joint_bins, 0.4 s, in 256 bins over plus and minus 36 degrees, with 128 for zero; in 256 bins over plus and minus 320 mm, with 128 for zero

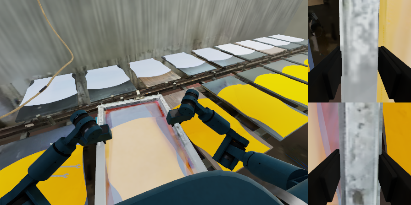R joints 139 -81 48 96 28 -112 -131, 519 -327 81, 31 -1 -95, -4 -100 0, 36. L joints -125 -102 148 -90 -9 109 -59, 538 110 82, 31 -2 -95, -5 -100 0, 36. Torso joints 188. Base. Head -20 40. Camera 54 -19 698, 72 -26 -64, -34 -94 0

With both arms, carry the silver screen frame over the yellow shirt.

128 128 128 128 128 128 128 0 128 128 128 128 128 128 128 0 128 128 121 129 128 128
